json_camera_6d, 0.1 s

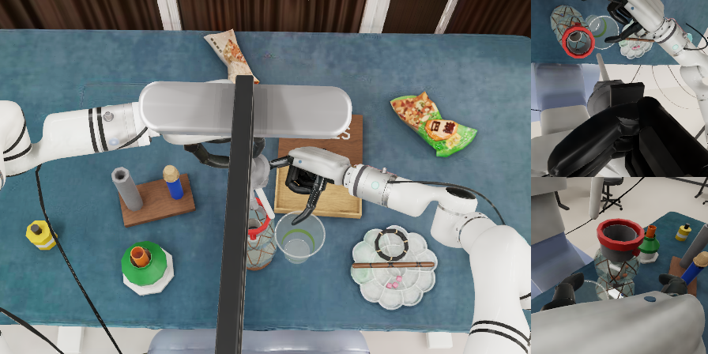R 22 44 1118, -70 69 17, -65 -72 25, 96, tips -2 75 139, -10 161 145, -18 70 92, -34 75 80, -51 77 69. L -32 -25 866, 46 61 65, 89 -37 -28, 24, tips -2 98 117, 17 122 145, 20 69 88, 37 74 78, 53 77 69. Camera 1209, 0 -42 -91
{"right": {"position": [0.022, 0.044, 1.118], "rotation": [-0.295, -0.068, -0.953, -0.647, -0.720, 0.251], "gripper": 0.096, "thumb": [-0.002, 0.075, 0.139], "index": [-0.010, 0.161, 0.145], "middle": [-0.018, 0.070, 0.092], "ring": [-0.034, 0.075, 0.080], "little": [-0.051, 0.077, 0.069]}, "left": {"position": [-0.032, -0.025, 0.866], "rotation": [-0.068, -0.705, 0.706, 0.885, -0.369, -0.283], "gripper": 0.024, "thumb": [-0.002, 0.098, 0.117], "index": [0.017, 0.122, 0.145], "middle": [0.020, 0.069, 0.088], "ring": [0.037, 0.074, 0.078], "little": [0.053, 0.077, 0.069]}}

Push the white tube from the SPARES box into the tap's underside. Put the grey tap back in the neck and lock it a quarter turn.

{"right": {"position": [0.019, 0.051, 1.123], "rotation": [-0.312, -0.110, -0.944, -0.680, -0.668, 0.303], "gripper": 0.103, "thumb": [-0.002, 0.076, 0.139], "index": [-0.010, 0.161, 0.145], "middle": [-0.018, 0.070, 0.092], "ring": [-0.034, 0.075, 0.080], "little": [-0.051, 0.077, 0.069]}, "left": {"position": [-0.025, -0.028, 0.863], "rotation": [-0.054, -0.736, 0.674, 0.930, -0.282, -0.235], "gripper": 0.008, "thumb": [-0.002, 0.098, 0.117], "index": [0.017, 0.122, 0.145], "middle": [0.020, 0.069, 0.088], "ring": [0.037, 0.074, 0.078], "little": [0.053, 0.077, 0.069]}}
